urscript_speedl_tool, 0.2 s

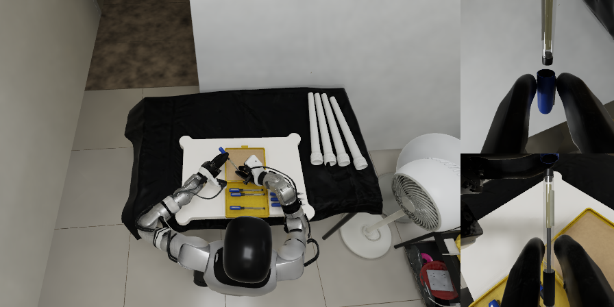R 55 961 452, -72 48 50, 60 7 79, 7. L -3 920 494, 65 1 76, -44 82 36, 16. Camera 1155, 2 88 48, 100 -2 0

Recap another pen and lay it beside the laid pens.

speedl(in_tool([0.000, 0.000, 0.000, 0.00, 0.00, 0.00]), a=5) # right
rq_move(255) # right
speedl(in_tool([0.013, 0.001, 0.001, 0.00, 0.00, 0.00]), a=5) # left
rq_move(255) # left
